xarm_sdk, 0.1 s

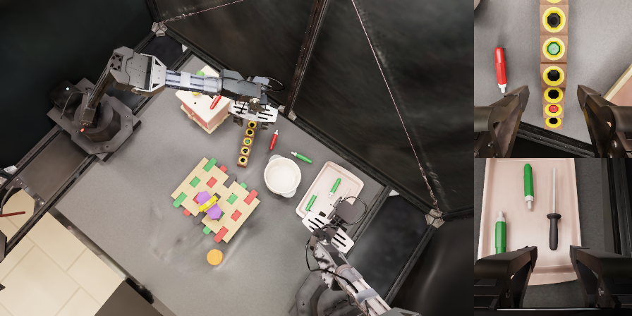R 200 -322 50, 56 0 -83, 1 -100 1, 35. L 296 55 71, 1 0 -100, -40 92 -1, 57. Camera -63 -174 1107, 22 18 -96, 61 -79 -1
right.set_servo_cartesian([200.1, -321.8, 50.4, 179.4, -34.2, 1.2])
right.set_gripper_position(477)
left.set_servo_cartesian([295.7, 54.5, 71.1, -179.6, 0.4, -156.7])
left.set_gripper_position(773)

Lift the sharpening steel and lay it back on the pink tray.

right.set_servo_cartesian([203.6, -321.3, 44.7, 179.5, -34.1, 0.8])
right.set_gripper_position(471)
left.set_servo_cartesian([296.0, 55.8, 71.4, -179.8, 0.4, -156.7])
left.set_gripper_position(791)
